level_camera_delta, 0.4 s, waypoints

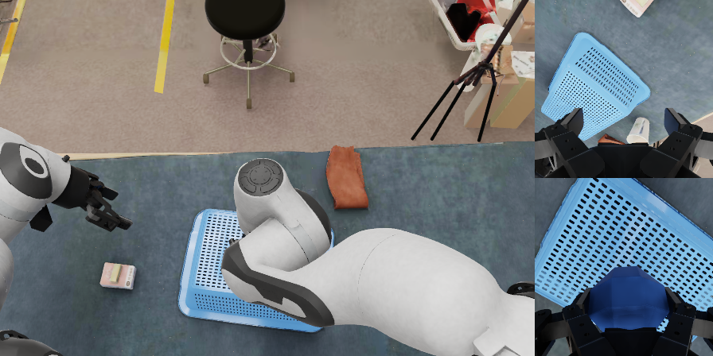R -15 974 319, 0 100 0, -89 0 -46, 69. L -304 900 370, 50 86 0, -51 30 81, 85. Camera 1137, -1 90 44, 100 1 0

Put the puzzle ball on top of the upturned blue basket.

R486515495500491500460 L500500500500500500499
